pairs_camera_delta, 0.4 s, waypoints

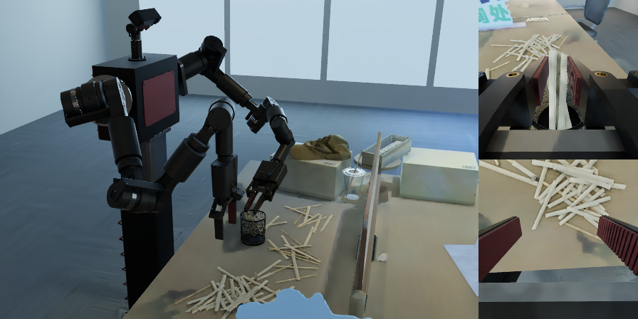R -37 203 1497, 1 93 36, -36 34 -87, 86. L 41 162 1764, -40 63 -67, -90 -14 40, 23. Camera 885, 0 -94 -34

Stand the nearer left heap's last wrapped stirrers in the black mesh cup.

R: position x=+0 y=+0 z=+0 | L: position x=+1 y=-2 z=-2 rotation rx=+0.1 ry=+0.2 rz=-0.3 grip=+2
